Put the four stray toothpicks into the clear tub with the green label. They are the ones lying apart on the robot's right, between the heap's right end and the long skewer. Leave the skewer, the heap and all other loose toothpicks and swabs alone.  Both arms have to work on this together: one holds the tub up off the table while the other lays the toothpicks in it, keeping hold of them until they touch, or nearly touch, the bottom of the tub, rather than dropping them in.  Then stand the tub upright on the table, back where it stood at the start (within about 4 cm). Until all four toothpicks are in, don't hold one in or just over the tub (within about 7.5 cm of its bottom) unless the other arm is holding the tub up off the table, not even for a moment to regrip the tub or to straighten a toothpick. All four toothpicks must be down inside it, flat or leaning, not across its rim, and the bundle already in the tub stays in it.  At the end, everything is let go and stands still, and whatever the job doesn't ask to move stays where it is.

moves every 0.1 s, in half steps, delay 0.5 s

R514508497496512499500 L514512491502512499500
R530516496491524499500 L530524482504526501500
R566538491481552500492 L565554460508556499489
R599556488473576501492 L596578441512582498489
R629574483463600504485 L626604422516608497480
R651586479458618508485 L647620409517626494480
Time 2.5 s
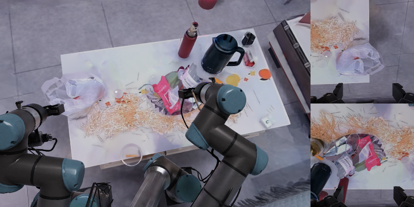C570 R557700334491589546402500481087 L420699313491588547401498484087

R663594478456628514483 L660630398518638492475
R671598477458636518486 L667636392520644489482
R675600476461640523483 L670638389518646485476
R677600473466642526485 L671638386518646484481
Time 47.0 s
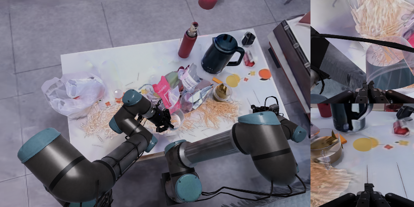C570 R673795348476571567594500534001 L548773310566571475535500594004

hold
hold
R487486498496504499499
R475470496493510498499
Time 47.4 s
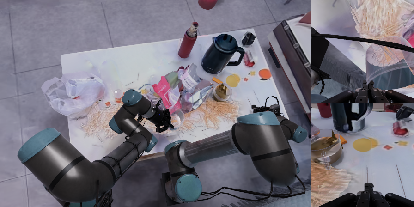C570 R673794348476571567594500534001 L548773310566571475535500594004

R442432492484522497499
R413398487477532493499
R380374481466546492499
R355360474458556493499
R329364468452568495499
R313372463446576497499
R297384460444582502499
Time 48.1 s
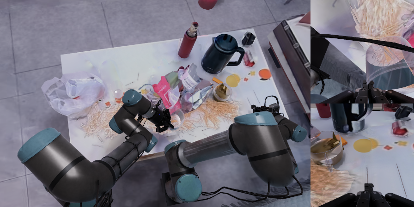C570 R670790347479573565595500530001 L548773310566571475535500594004

R290396458441586505499
R283404456441588511499
R278408453440590516499
R276410454442590521499
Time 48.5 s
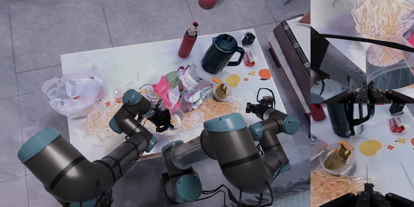C570 R654774344494584554600501509001 L548773310566571475535500594004

R276410454444590527499
R274418453446586533499
R274426453447584537499
R272440453451580542499
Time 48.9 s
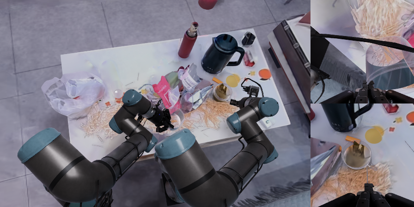C570 R626760339507596528595502469001 L548773310566571475535500594004

R272452455454576545499
R276466458459572549499
R278480460464570550499
R308520467471560545499
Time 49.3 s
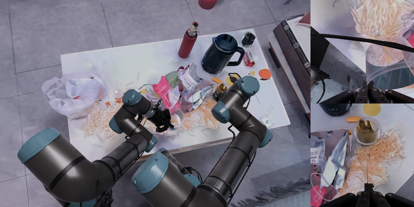C570 R599750334500600504577502436001 L548773310566571475535500594004

R337560472477550539499
R386600481484534528499
R428628486491522518499
R460642492495512510499
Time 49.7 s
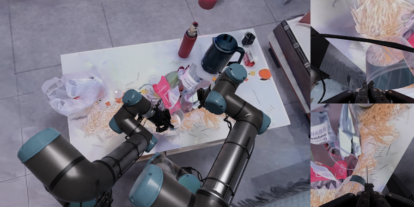C570 R575746330483598490556501417001 L548773310566571475535500594004

R480652496497506505499
R489632497
R493614498
R495578497
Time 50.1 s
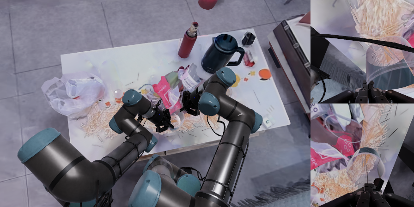C570 R554753326463592486536500407001 L548773310566571475535500594004

R496548499
R497526499
R497512499
R498506501
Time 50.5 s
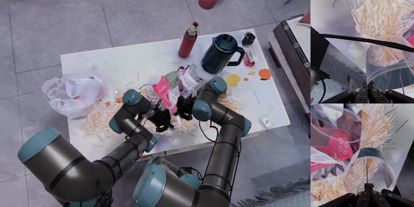C570 R552768326461591486533500406001 L548773310566571475535500594004

R498504501
hold
hold
hold
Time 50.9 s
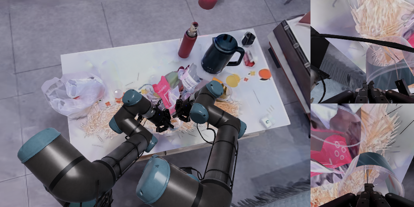C570 R551775326461591486533500406001 L548773310566571475535500594004

hold
hold
R500498500500500500514
R500498500500500500512
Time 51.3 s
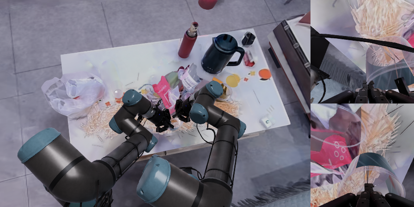C570 R551776326460591486533500406001 L548773310566571475535500594004

R502482499500500500512
R503464501500500500512
R512426504
R519392506
R558380521
R595378532
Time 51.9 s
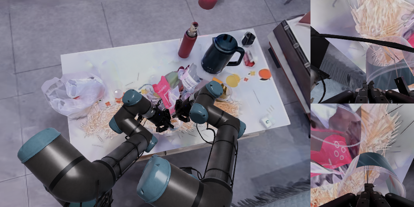C570 R551776325460591486533500406010 L548773310566571475535500594004

R626394543 L487500492
R647412550 L475500481
R635436544 L443500460
R616454538 L417498441
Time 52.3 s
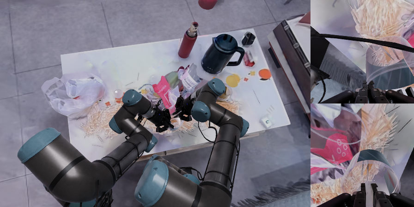C570 R552769326460591486533500406013 L548773310566571475535500594004

R580472524 L384498418
R549484515 L360498403
R528492508 L343498390
R514496504 L335500382
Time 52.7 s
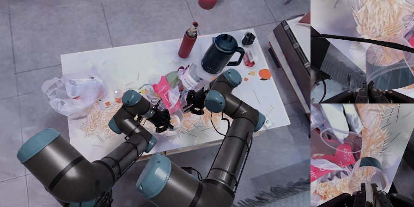C570 R565756331460591486533500406013 L547773310566571475535500594004

R509498501 L329500380
R504498501 L328502376
L331506377
L333512378
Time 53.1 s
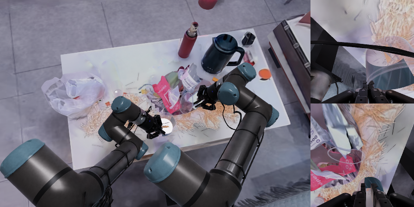C570 R576751334460591486533500406013 L532773299566571475535500594004

L359536393
L384560406
L424582430
L454596450
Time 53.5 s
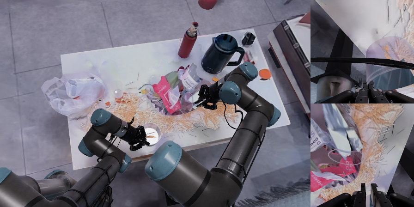C570 R577751335460591486533500406013 L514773287566571475535500594004

L477586470
L487574481
L494550489
L497530492
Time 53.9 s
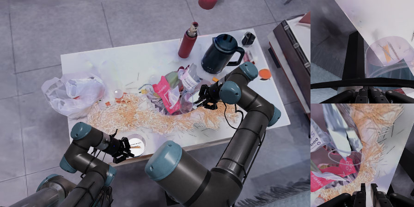C570 R577751335460591486533500406013 L497777274566571475535500594004

L499516496
L499508496
L499504498
hold
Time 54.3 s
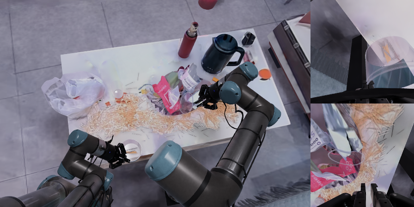C570 R577751335460591486533500406013 L493787270566571475535499594004

hold
hold
L499502498498500501522
L499502498498500501522
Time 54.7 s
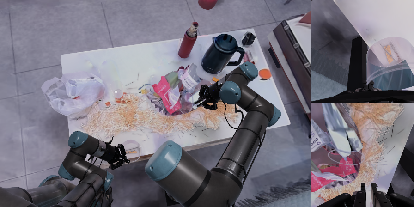C570 R577751335460591486533500406013 L493789269567570475535499594004

L499502498498500501522
L499502498498500501522
L500484500500500500517
L500468500
L493428504
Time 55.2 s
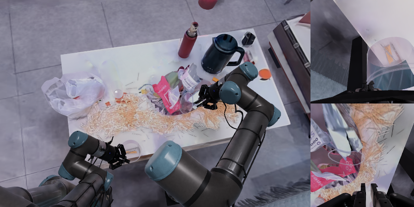C570 R577751335460591486533500406013 L493789269567570475535499594004

L484396508
L468370513
L455354517
L454368515
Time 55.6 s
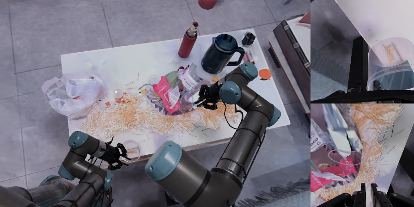C570 R577751335460591486533500406013 L492789269566570475535500594026

L458386512
L471420508
L482450504
L490472501
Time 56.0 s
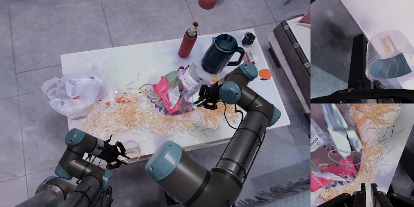C570 R577751335460591486533500406013 L491779270566571475535500594026

L496484501
L498492501
L498494501
L501496502
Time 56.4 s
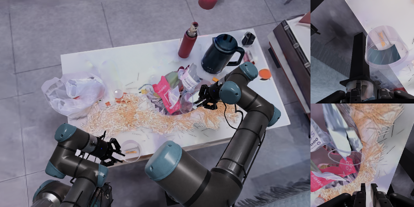C570 R577751335460591486533500406013 L486766272566570475535500594026

hold
hold
hold
hold
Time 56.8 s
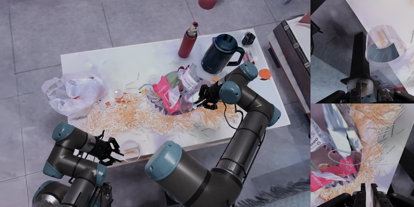C570 R577751335460591486533500406013 L485763272566570475535500594026

hold
hold
hold
hold
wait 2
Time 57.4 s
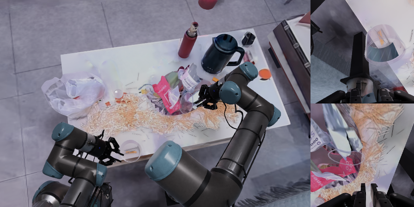C570 R577751335460591486533500406013 L485763272567570475535500594026

hold
hold
hold
hold
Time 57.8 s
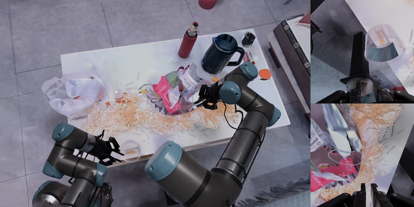C570 R577751335460591486533500406013 L485763272567570475535500594026

done
